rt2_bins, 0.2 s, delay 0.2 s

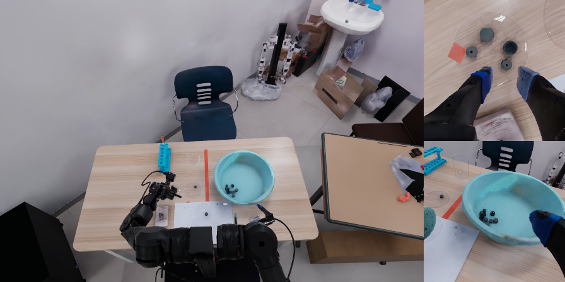R 171 -172 225, 95 27 -18, 30 -95 12, 94. L 344 185 45, 32 -15 -94, -43 -90 0, 24. Camera -147 -27 1238, 56 -1 -83, -5 -100 -2

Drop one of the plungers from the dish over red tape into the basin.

0 128 128 128 128 128 128 0 128 127 122 128 128 128 193
